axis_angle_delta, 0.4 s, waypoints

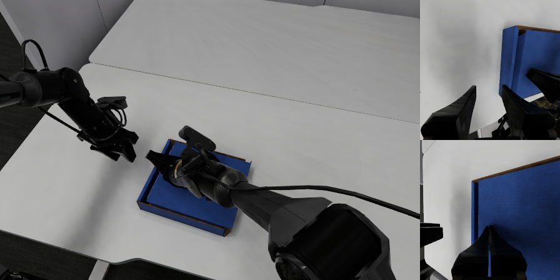R 332 117 65, 37 46 -80, -5 -86 -52, 0. L 333 241 88, -1 -34 -94, -6 -94 34, 44. Camera 5 -61 689, 57 15 -81, 25 -97 0

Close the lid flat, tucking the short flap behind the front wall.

right position: -0.2 -1.4 2.0; rotation: -0.87 0.46 0.19 1.0
left position: 0.0 0.0 0.0
